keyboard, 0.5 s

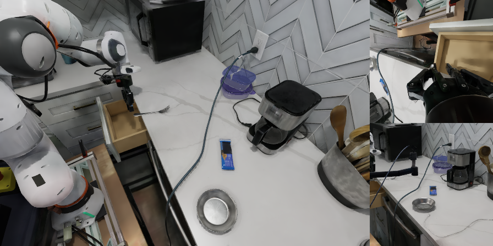R -276 630 630, 9 88 -47, -49 45 75, 33. Camera 651, 0 76 65, 100 0 0

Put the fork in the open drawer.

> d66 r21 s16 i22 e15 j1 x1
